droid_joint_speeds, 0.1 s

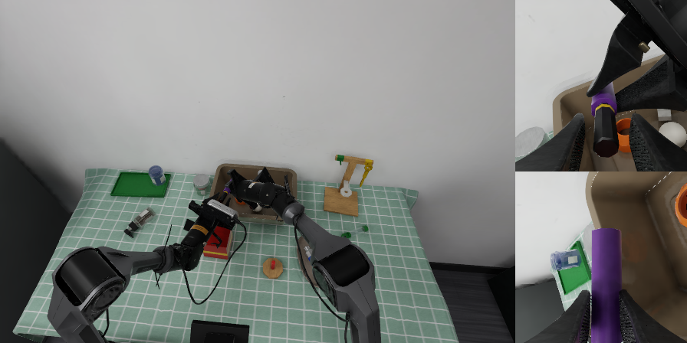R joints 33 121 -96 40 23 36, 472 64 161, 51 62 -60, -31 -51 -80, 21. L joints -35 103 -42 -22 -49 25, 422 84 166, 95 -27 -18, -31 -92 -25, 32. Camera -58 -51 872, 65 4 -76, 7 -100 1

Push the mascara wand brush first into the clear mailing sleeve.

[0.00, 0.00, 0.00, 0.00, 0.00, 0.00, 1.00, -0.02, -0.01, -0.01, -0.05, 0.03, 0.02, 1.00]
